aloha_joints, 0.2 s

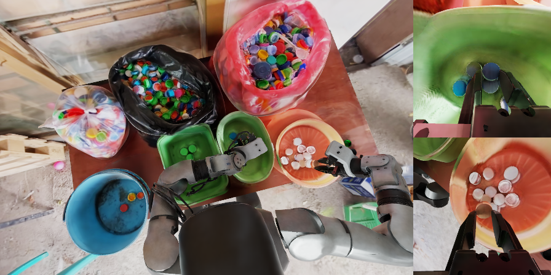R joints 45 -75 -26 13 39 3 72, 75 -364 81, 16 41 -90, 57 -78 -25, 23. L joints -69 4 -76 6 -64 52 28, 203 -161 27, 29 -57 -77, -95 -27 -16, 27. Camera 160 7 724, 16 -4 -99, -25 -97 0
[-1.202, 0.062, -1.324, 0.104, -1.125, 0.906, 0.495, 0.33, 0.793, -1.317, -0.449, 0.225, 0.677, 0.044, 1.261, 0.29]

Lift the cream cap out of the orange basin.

[-1.181, 0.091, -1.317, 0.028, -1.093, 0.884, 0.502, 0.43, 0.788, -1.306, -0.484, 0.029, 0.883, 0.208, 1.296, 0.20]
